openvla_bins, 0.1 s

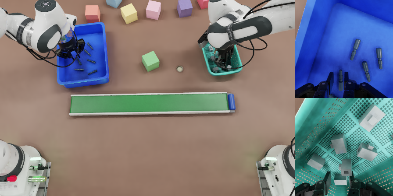R 368 -153 1127, 31 61 73, 59 -72 35, 36. L -337 -197 1143, 1 34 94, 87 -46 15, 22. Camera 1038, -2 -34 -94

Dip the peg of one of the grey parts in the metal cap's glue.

128 128 128 128 128 128 105 128 128 128 128 128 128 65
